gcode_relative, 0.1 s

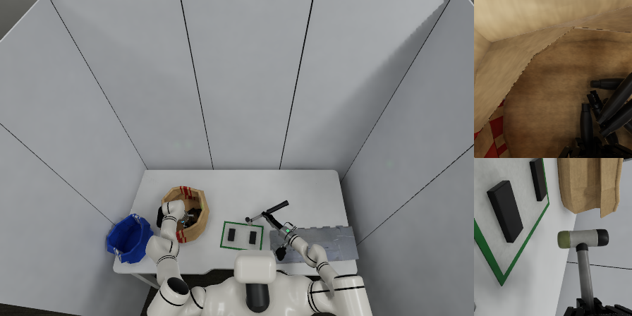R 425 -69 103, 74 58 -35, 22 29 93, 13. L 423 313 21, 14 -7 -99, 99 -5 14, 15. Camera -104 41 1459, 54 1 -84, -2 -100 -3

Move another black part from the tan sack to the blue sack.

T1 G91 G1 X0.0 Y0.0 Z0.0 A0.0 B0.0 C0.0 S0.0
T2 G91 G1 X1.4 Y0.1 Z0.8 A0.0 B-0.2 C0.0 S10.3
